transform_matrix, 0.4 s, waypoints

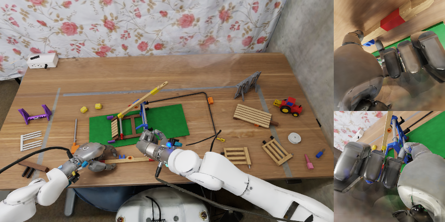R 469 13 111, 97 -9 -25, -2 -97 25, 0, tips -35 -162 231, -36 -165 233, -19 -147 138, 2 -149 134, 22 -157 126. L 397 189 15, 1 -41 -91, 100 1 0, 28, tips -72 150 226, -72 188 226, -35 155 127, -17 158 124, 2 165 116. Camera 33 -8 896, 56 -3 -83, -6 -100 0
right matrix: 0.261 -0.021 0.965 0.469 0.240 -0.967 -0.086 0.013 0.935 0.253 -0.247 0.111; gripper: 0.000; thumb: -0.035 -0.162 0.231; index: -0.036 -0.165 0.233; middle: -0.019 -0.147 0.138; ring: 0.002 -0.149 0.134; little: 0.022 -0.157 0.126
left matrix: -0.013 1.000 0.005 0.397 0.912 0.014 -0.411 0.189 -0.411 -0.001 -0.912 0.015; gripper: 0.028; thumb: -0.072 0.150 0.226; index: -0.072 0.188 0.226; middle: -0.035 0.155 0.127; ring: -0.017 0.158 0.124; little: 0.002 0.165 0.116

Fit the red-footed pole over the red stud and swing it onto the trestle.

right matrix: 0.260 -0.022 0.965 0.468 0.241 -0.967 -0.087 0.013 0.935 0.256 -0.246 0.111; thumb: -0.035 -0.161 0.232
left matrix: -0.021 1.000 0.007 0.396 0.909 0.022 -0.417 0.186 -0.417 -0.002 -0.909 0.007; gripper: 0.000; thumb: -0.068 0.158 0.223; index: -0.068 0.180 0.224
